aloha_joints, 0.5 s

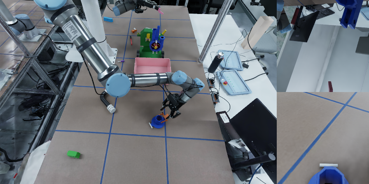R joints 69 -53 56 -122 119 150, 576 -677 106, -57 -32 -76, -49 87 1, 69. L joints -26 -129 -114 -140 -59 138, 500 -17 507, 79 -61 -12, 55 78 -31, 14. Camera 420 -1132 1012, -3 57 -82, 100 5 0
[-0.450, -2.255, -1.995, -2.448, -1.034, 2.402, 0.16, 1.202, -0.928, 0.975, -2.127, 2.085, 2.611, 0.79]

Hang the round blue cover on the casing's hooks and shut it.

[-0.450, -2.255, -1.995, -2.448, -1.034, 2.402, 0.00, 1.180, -0.937, 0.941, -2.138, 2.067, 2.619, 0.78]
